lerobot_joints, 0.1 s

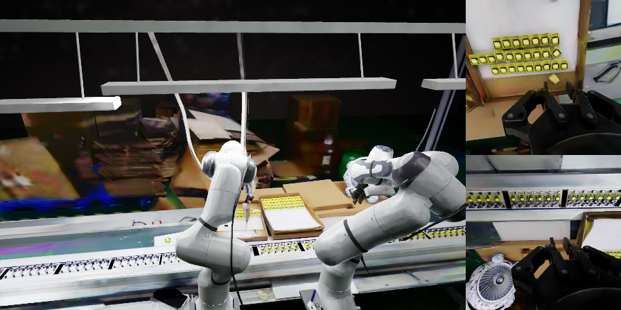R joints 29 -37 -71 -144 -37 136 -16, 380 -529 364, 26 0 -97, 0 100 0, 24. L joints -23 44 16 -87 -14 129 7, 700 113 213, 0 0 -100, 17 99 0, 43. Camera -672 244 1124, 91 -11 -40, -12 -99 0
{"right_j1.pos": 29.2, "right_j2.pos": -37.4, "right_j3.pos": -71.2, "right_j4.pos": -143.8, "right_j5.pos": -37.3, "right_j6.pos": 136.3, "right_j7.pos": -16.2, "right_grip.pos": 28, "left_j1.pos": -23.1, "left_j2.pos": 43.6, "left_j3.pos": 16.4, "left_j4.pos": -87.2, "left_j5.pos": -14.0, "left_j6.pos": 129.0, "left_j7.pos": 6.7, "left_grip.pos": 49}

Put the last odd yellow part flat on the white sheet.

{"right_j1.pos": 29.2, "right_j2.pos": -37.4, "right_j3.pos": -71.2, "right_j4.pos": -143.8, "right_j5.pos": -37.3, "right_j6.pos": 136.3, "right_j7.pos": -16.2, "right_grip.pos": 27, "left_j1.pos": -22.2, "left_j2.pos": 46.7, "left_j3.pos": 15.7, "left_j4.pos": -85.2, "left_j5.pos": -14.6, "left_j6.pos": 130.2, "left_j7.pos": 7.2, "left_grip.pos": 48}
